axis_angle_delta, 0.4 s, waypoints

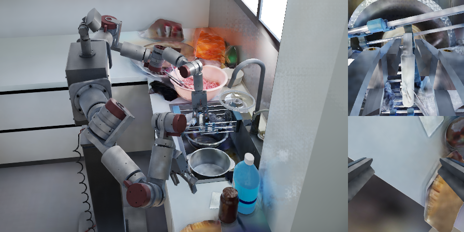R 310 -474 305, 29 -2 -96, 61 -76 21, 82. L 500 137 166, 8 -11 -99, -97 21 -10, 19. Camera 110 -1551 1405, 11 82 -56, 99 -14 0

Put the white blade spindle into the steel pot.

right rotation: 0.37 0.91 -0.17 0.1
left position: 0.6 -1.2 9.8; rotation: -0.70 -0.25 0.67 4.0; gripper: 0.0
